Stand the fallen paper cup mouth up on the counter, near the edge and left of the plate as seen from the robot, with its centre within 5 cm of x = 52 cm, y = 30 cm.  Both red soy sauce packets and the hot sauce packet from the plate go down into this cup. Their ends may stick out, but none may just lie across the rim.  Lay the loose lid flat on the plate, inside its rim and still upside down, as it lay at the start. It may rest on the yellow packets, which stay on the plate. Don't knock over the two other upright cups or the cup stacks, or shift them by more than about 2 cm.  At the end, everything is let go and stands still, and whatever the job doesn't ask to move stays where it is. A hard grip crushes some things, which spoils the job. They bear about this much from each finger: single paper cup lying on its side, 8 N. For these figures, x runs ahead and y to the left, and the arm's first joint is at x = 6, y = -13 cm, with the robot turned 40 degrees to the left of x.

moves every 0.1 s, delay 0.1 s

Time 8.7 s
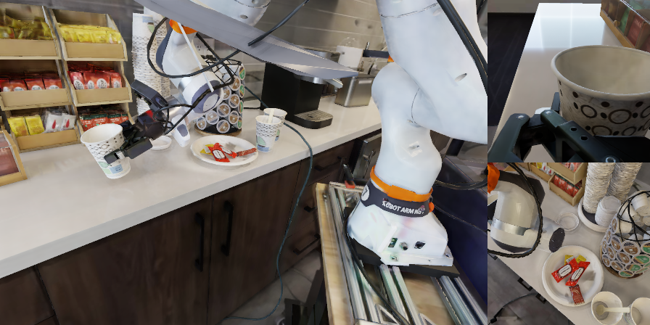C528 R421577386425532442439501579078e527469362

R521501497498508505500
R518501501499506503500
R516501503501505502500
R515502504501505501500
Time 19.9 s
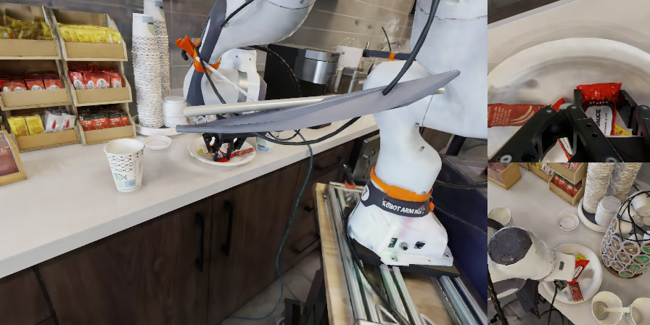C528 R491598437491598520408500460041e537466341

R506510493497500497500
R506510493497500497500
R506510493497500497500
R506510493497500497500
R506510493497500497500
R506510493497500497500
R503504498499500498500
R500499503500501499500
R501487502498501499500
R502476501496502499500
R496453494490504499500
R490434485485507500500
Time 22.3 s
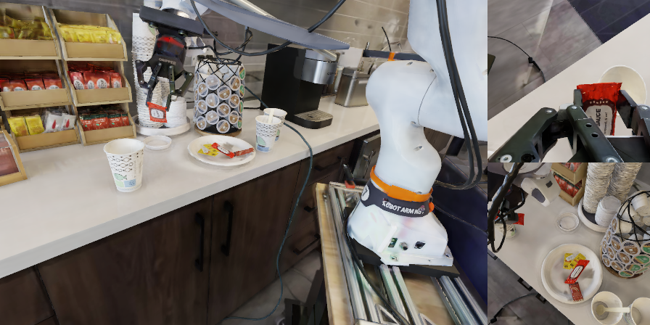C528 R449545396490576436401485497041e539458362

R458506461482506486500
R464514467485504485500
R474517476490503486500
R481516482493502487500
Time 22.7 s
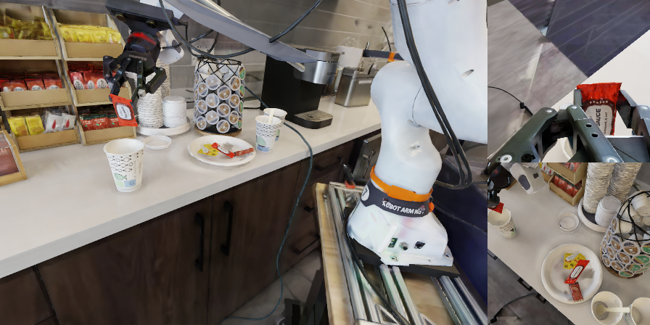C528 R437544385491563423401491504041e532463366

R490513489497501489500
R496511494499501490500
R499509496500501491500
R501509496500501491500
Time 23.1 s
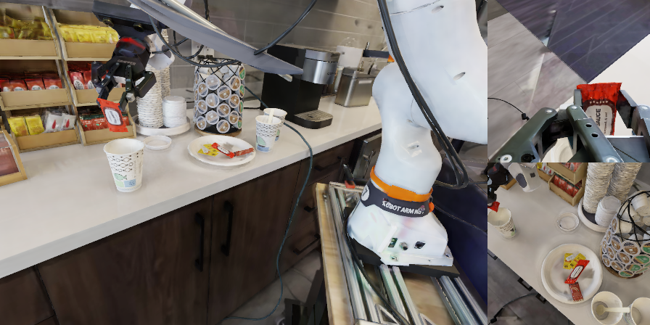C528 R434544383493561421400493504041e528467367

R501510496500501492500
R502511496500501492500
R501511497500501493500
R500509498500501495500
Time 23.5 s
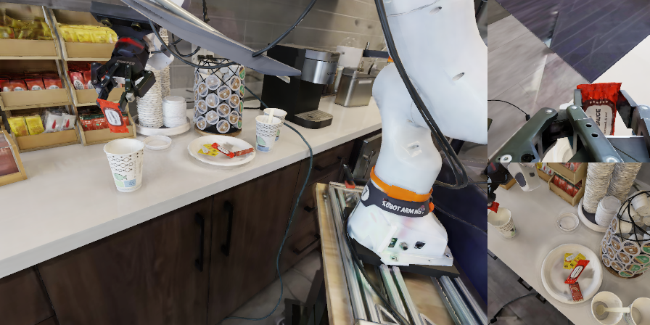C528 R434546382495561421400498505041e527468367

R500505499500501497500
hold
R500497501
R500496501
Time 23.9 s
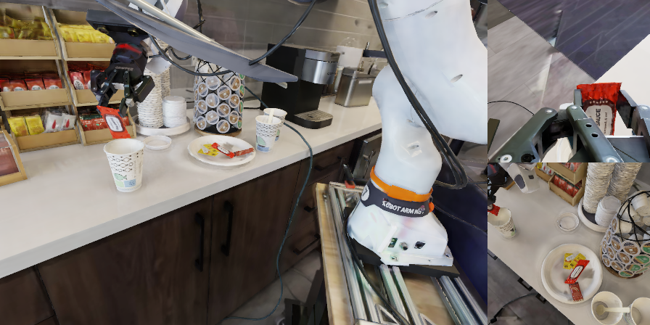C528 R434548382497561421400501505041e526470367

R500496501
R501498500
R501498499
R501498498
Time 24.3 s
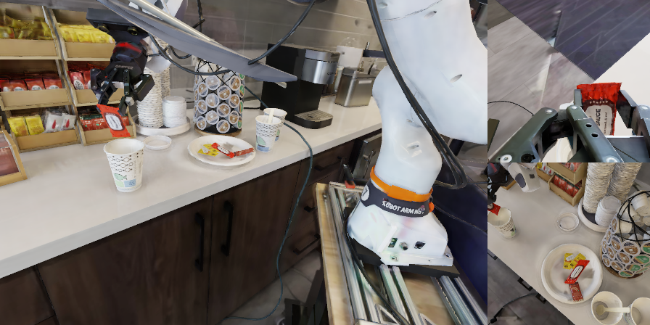C528 R434547383496561421400501506041e526470367

R501498498
R501499499
R501499499
R501506500
R501513502
R502528505
R502543508
R501554511
R499560513
R497556513
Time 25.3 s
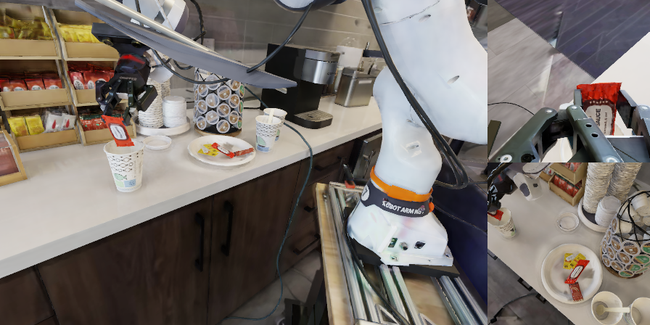C528 R435557384497560420400503506041e523474368

R496549512502499502500
R496538511502499503500
R495530510503499503500
R494521509503499503508
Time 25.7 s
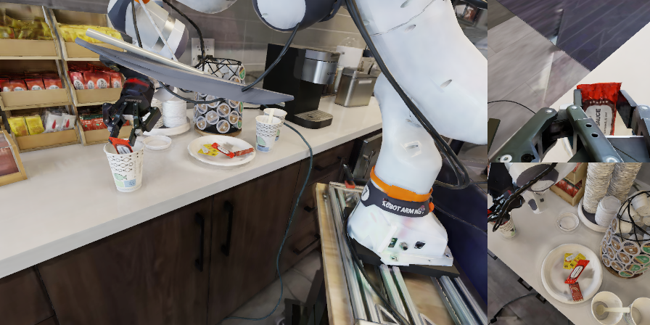C528 R436568386497559419400503506041e520478369

R494516507503499503508
R493513506503499503507
R493512506503499503500
R494512506503499503500
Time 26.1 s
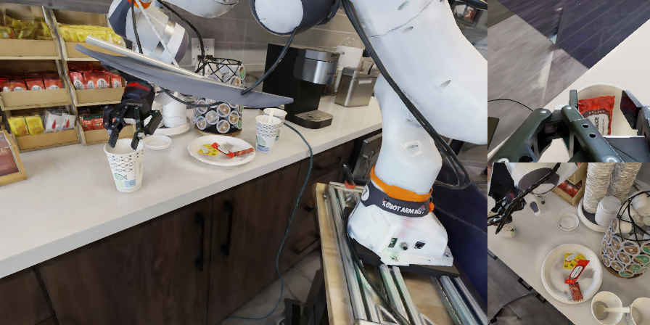C528 R436569386497559420400503506049e519480369

R494512506503499502500
R496511505
R497508504
R499504503
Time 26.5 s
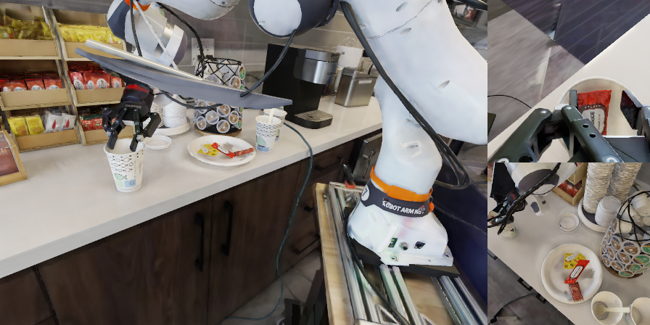C528 R435572387496561421400501505049e519480369

hold
hold
R500498499
hold
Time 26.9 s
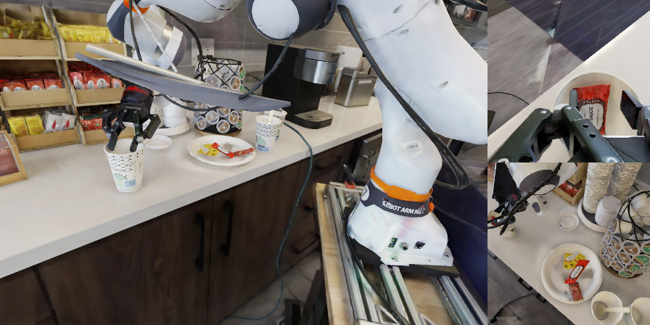C528 R434572388496562421400501505049e518481370

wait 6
R501492502
R502485505
R506470516503499502500
R512456526506498504500
R529462539517492510500
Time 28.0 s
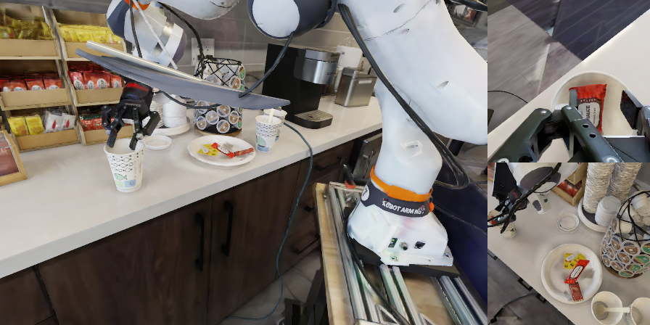C528 R434568391495564423400499505049e520478369

R544473545526486515500
R556491547533482518500
R563504544536480519500
R568516542535479516494
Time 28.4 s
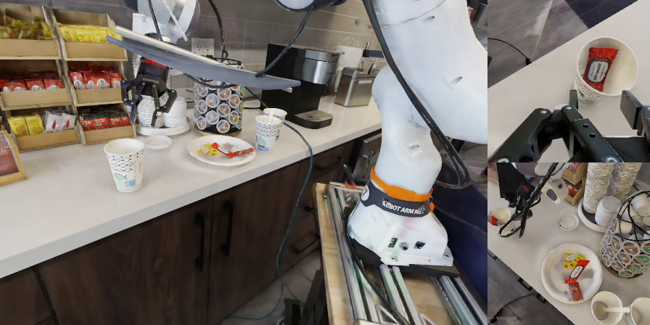C528 R445562410493584447402484487049e527469363

R571523542532478514494
R572530543529479511495
R572533546527480509500
R571534547526480506500
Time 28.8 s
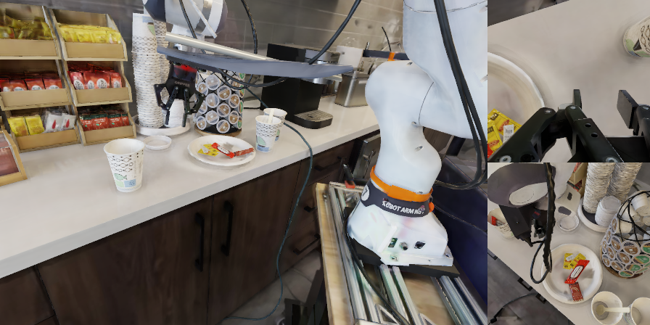C528 R463570426490597477410481462043e536462353

R569533548525480505500
R562530545524481504500
R556526542522483503500
R545520535519485503500
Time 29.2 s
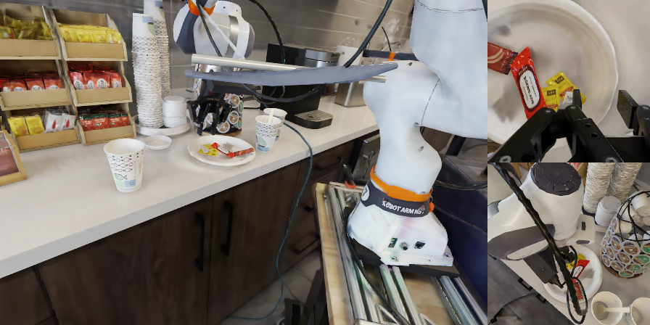C528 R482580442489599501419492443043e539461349

R537517529516487503500
R527512522512489502500
R520509517509491502500
R511504512506494502500
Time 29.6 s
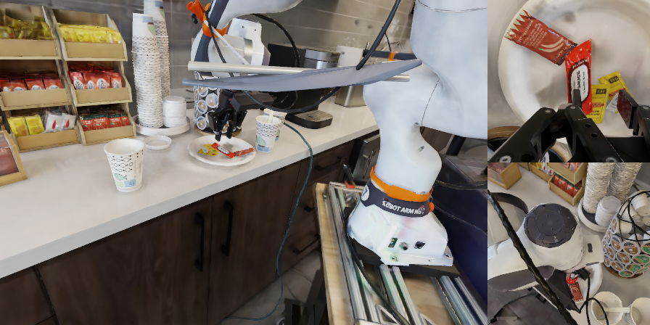C528 R492586450489598515425501434043e539461348

R505500508503496503500
R501497505501497503500
R500496503500498503500
R500496503500498503500
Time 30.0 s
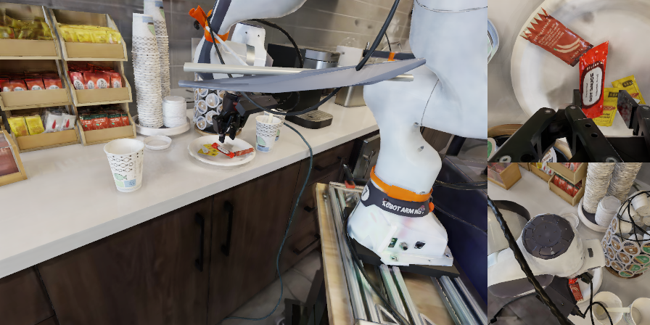C528 R493587451489598517426503432043e538461349

R500496503500498503500
R500497502500499503500
hold
hold
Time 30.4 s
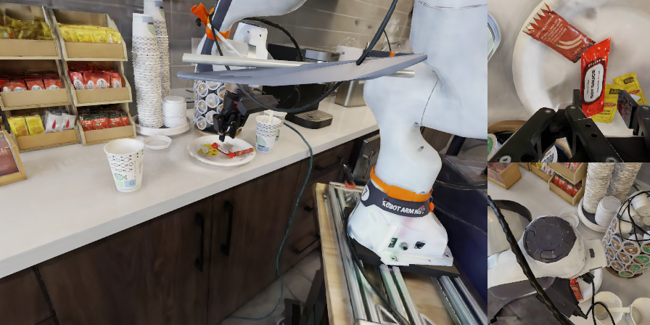C528 R493586452486598517427501431043e539460350

hold
hold
hold
hold
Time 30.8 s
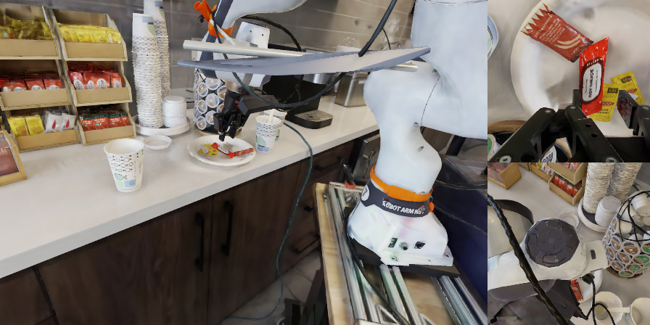C528 R493586451485597516427500431043e540459352

hold
R500507501
R499514501500499499500
R500523502
R500529503
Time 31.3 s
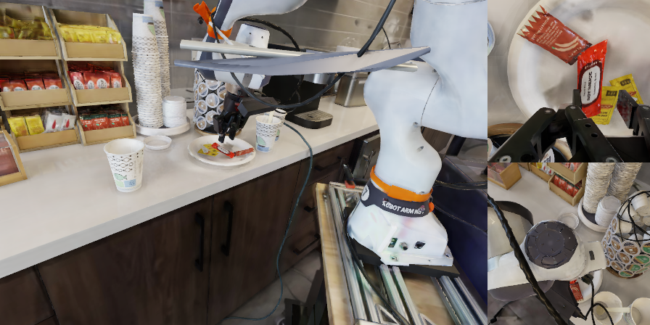C528 R493589450485598516428500431043e539459352

R499526506
R498522507
R498516507
R498513506
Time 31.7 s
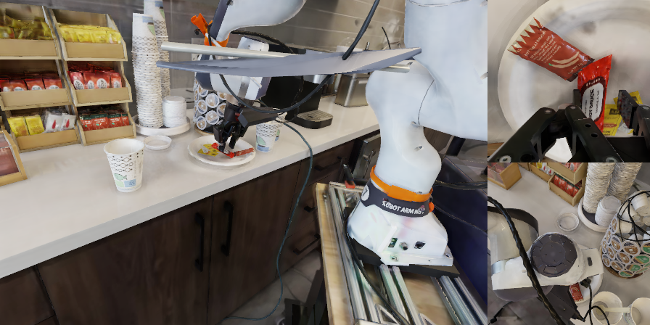C528 R494595450484598515428499431043e536461355

R500512503
R501511501500499497500
R503512499499499497500
R505513498499499496500
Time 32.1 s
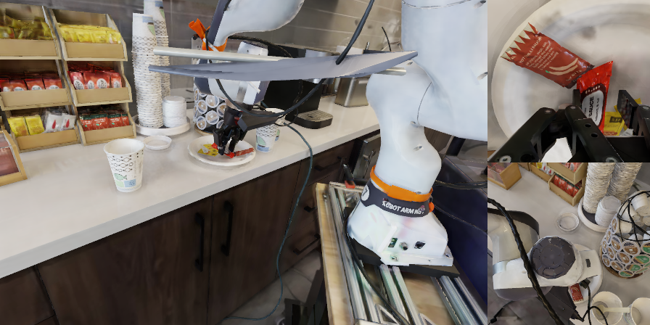C528 R493598449485598515428500430043e534463355

R505512498498499497488
R504512498498500497488
R504511498498500497490
R503511497498500497500
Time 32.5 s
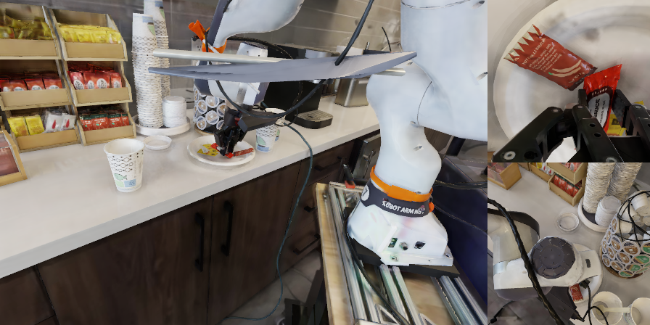C528 R494598449485598515428500430031e534463355

R503511497498500497500
R503511497498500497500
R503511497498500497500
R503511497498500497500
R503511497498500497500
R503511497498500497500
R500505502500500498500
R498499508501501499500
R498488507499502499500
R499477505497503499500
R496456496490507499500
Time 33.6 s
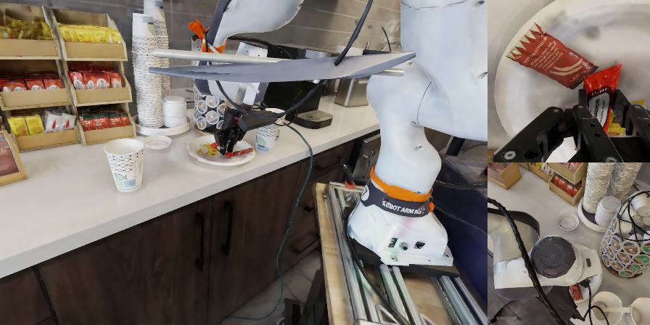C528 R494596451486598515428500430031e535462355

R490439484484511499500
R475434466478515500500
R464437453474517499500
R457444445472518497500
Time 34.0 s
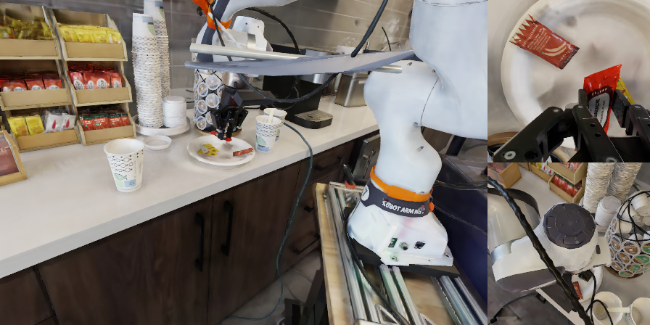C528 R488580445487599499421489439031e541458353

R455447444472519495500
R454447445472519492500
R455446445473519490500
R455446447473518488500
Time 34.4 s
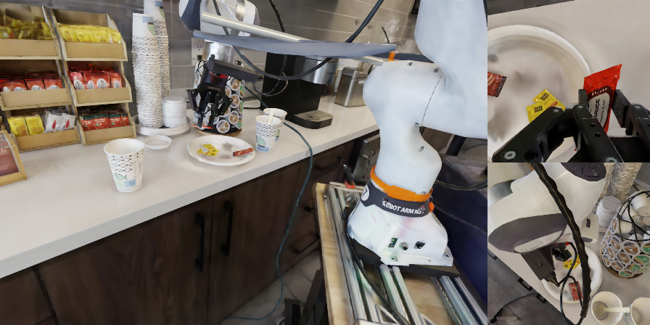C528 R473566428487596473412477459031e544455355

R456446448472518487500
R455451447472517486500
R452454446472517485500
R450464443472516483500
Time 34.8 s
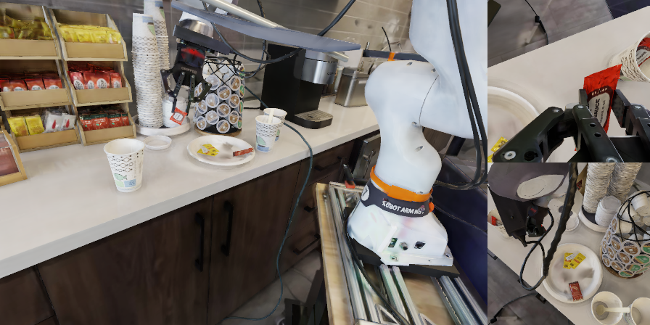C528 R459553411489586449405476480031e541456360

R449474441473515481500
R454489446476512480500
R458501451479510480500
R466509460484507480500
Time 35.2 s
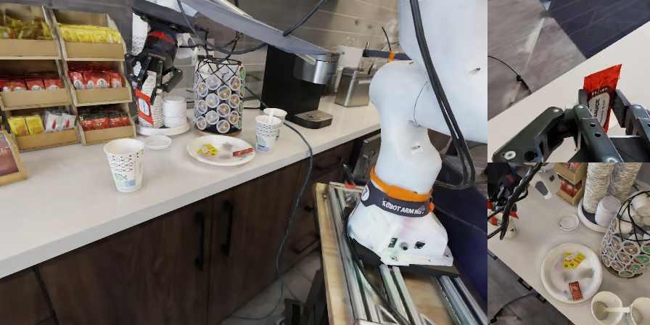C528 R443544394489569429402482498031e535461366

R472512466487506481500
R481511475490504484500
R487508481492503486500
R495506489495501488500
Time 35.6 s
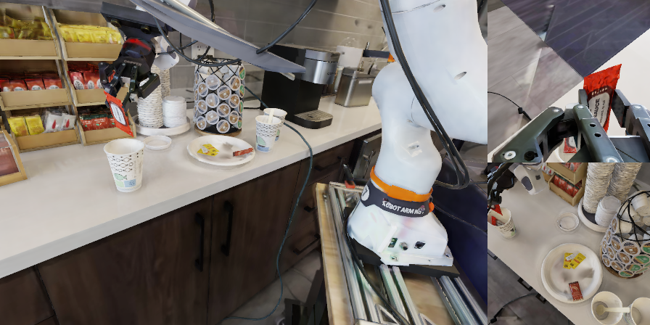C528 R434546385491561421400492505031e528467368

R500504493497501489500
R503504496498500490500
R504505495499500491500
R504506495499500491500
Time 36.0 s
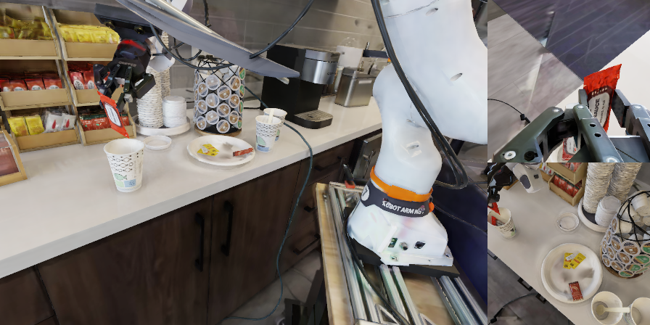C528 R433545385492560421400493505031e527469368

R504506495499500491500
R503507496499500493500
R502506498500500495500
R501503500
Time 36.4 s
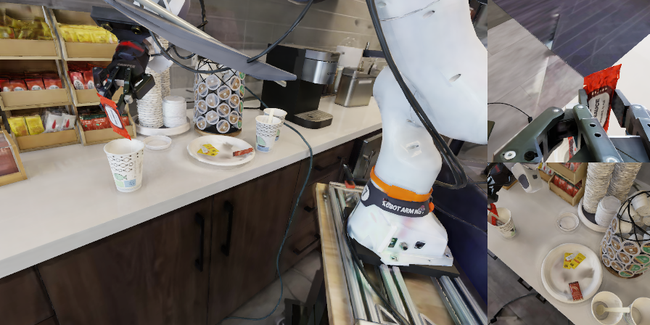C528 R434547384496560420400499505031e526470368

hold
R500498501
R501497501
R501498500
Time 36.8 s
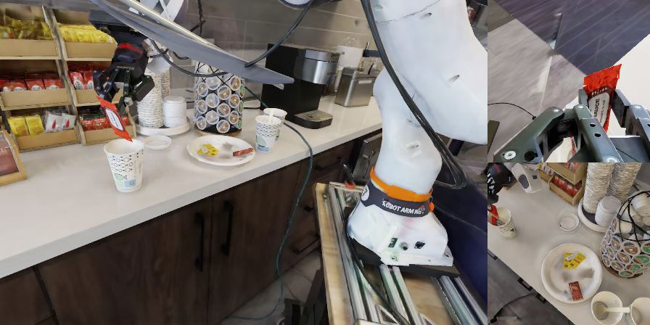C528 R434547384496560420400501505031e525471368

R501498500
R501498499
R501498499
R501498499
R501498499
R501498499
R501506500
R502513501
R502529504
R502544506
R501555508
R499560509
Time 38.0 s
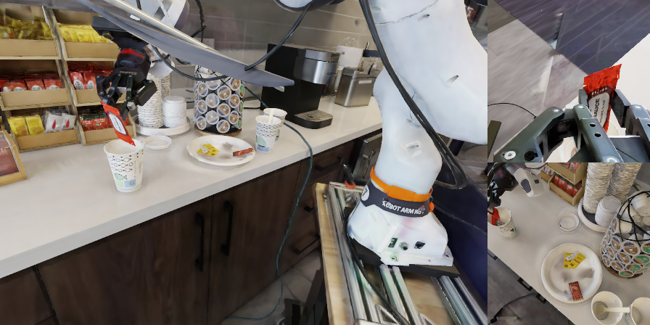C528 R435553385497559419400502505031e523473369

R497556510
R496549509
R496537508501500503500
R495529507502500503500
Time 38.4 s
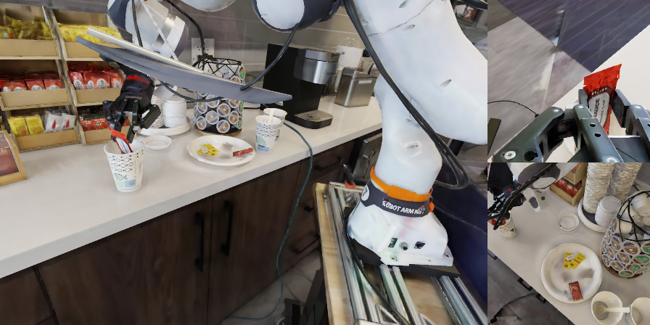C528 R436567386498559419400503505031e520479369

R494520506502500503508
R494515505502500503508
R494512504502500503506
R494512505502500503500
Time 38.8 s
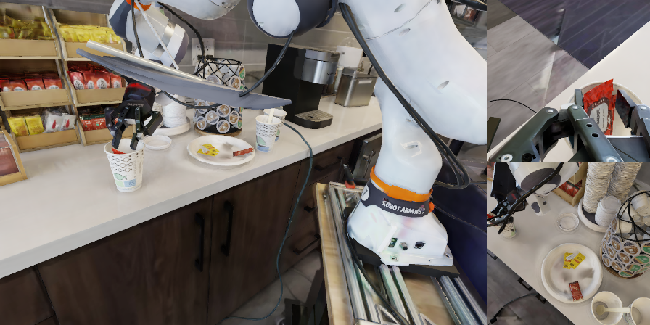C528 R437569387498559419400503505039e519480370

R494511505502500503500
R494511504502500503500
R494511504502500503500
R494511504502500503500
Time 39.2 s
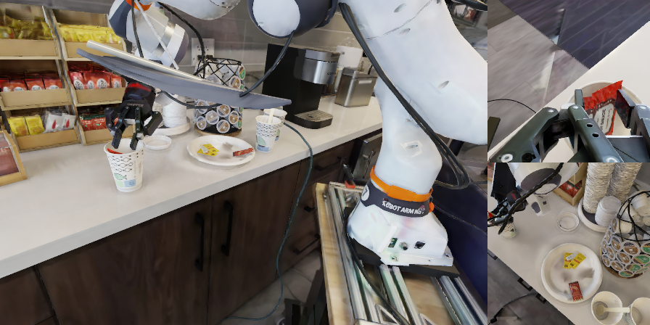C528 R436569387497559419400502505039e519481370

R495510504
R497507503
R498504502
R499501501
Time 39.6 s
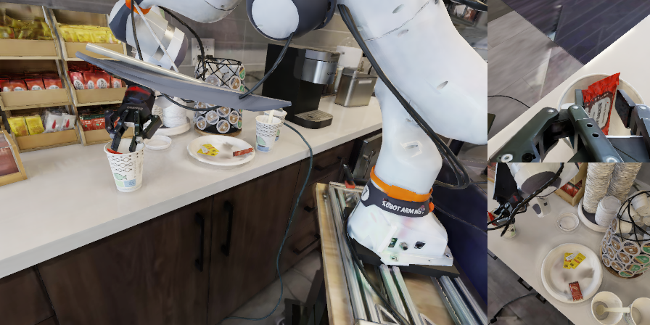C528 R435572388496560420400500505039e518481370

hold
hold
hold
hold
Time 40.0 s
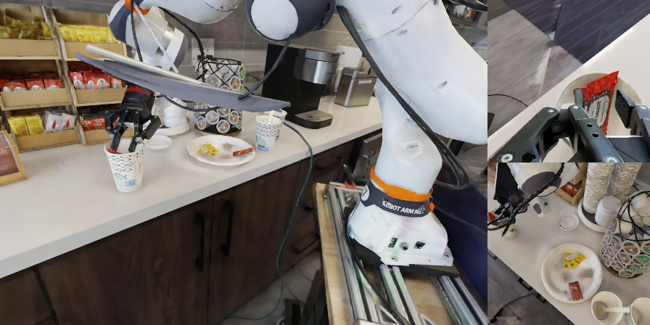C528 R435572388496560420400500505039e518481370

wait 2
R501493503
R501487505
R505472514501499502500
R509458521503497504500
R523460527509489513500
R536467530515481520500
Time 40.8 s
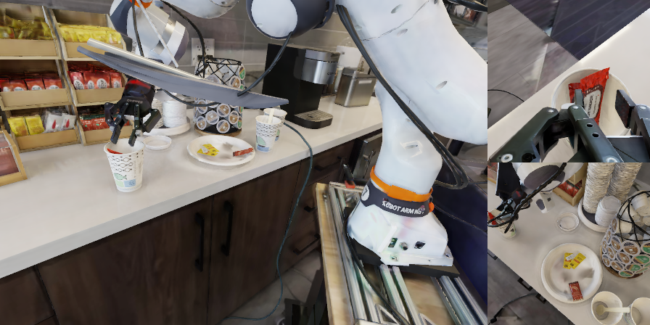C528 R435566394494564423400494502039e520479370

R546481528519475524500
R549493523522473526500
R553502519522470526511
R556506519522469525511
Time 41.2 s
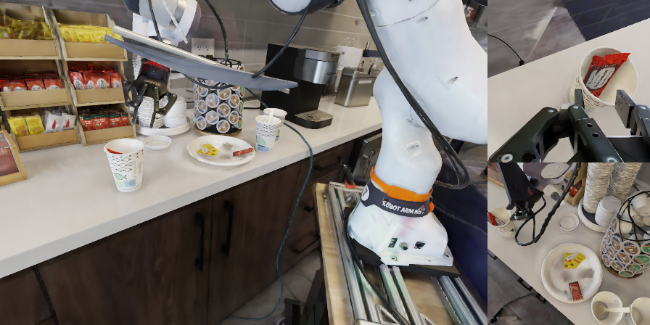C528 R445562407495578438408472472040e526470367

R562510523522467523510
R567513527521466522500
R572517530520466519500
R575521531518467517500
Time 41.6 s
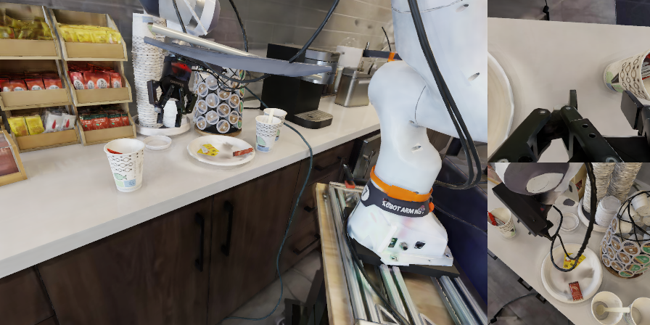C528 R460566419494591459431467436050e534462360

R576524532517467514500
R575526531517467513500
R573526531517466511500
R571527530517466509500
